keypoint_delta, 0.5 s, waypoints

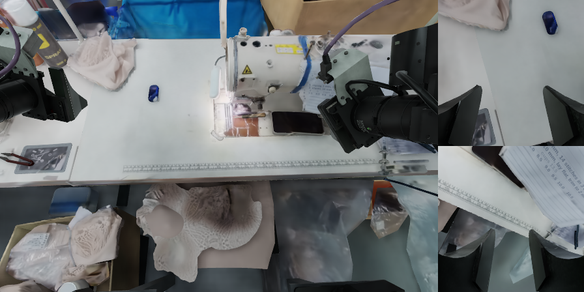R 255 380 233, -6 79 60, 80 -33 51, 42. L -336 400 316, 18 54 82, 97 2 -23, 76. Camera 569, 1 90 44, 100 -1 0

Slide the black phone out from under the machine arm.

R488536517509474535466462529 L438464442553503447551510504
